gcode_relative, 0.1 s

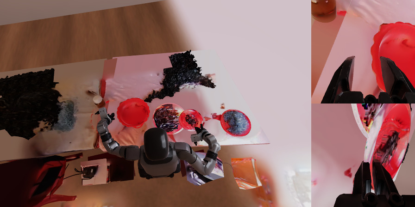R 182 -285 108, 68 26 -68, 64 24 73, 3. L 331 322 127, 74 -11 -67, 9 -96 25, 36. Camera -194 7 1223, 47 -2 -88, -7 -100 -2

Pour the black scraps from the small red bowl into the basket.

T1 G91 G1 X9.9 Y16.3 Z12.0 A0.1 B-0.1 C3.6 S0.0
T2 G91 G1 X-9.1 Y9.9 Z11.6 A3.1 B-1.4 C-1.0 S36.2
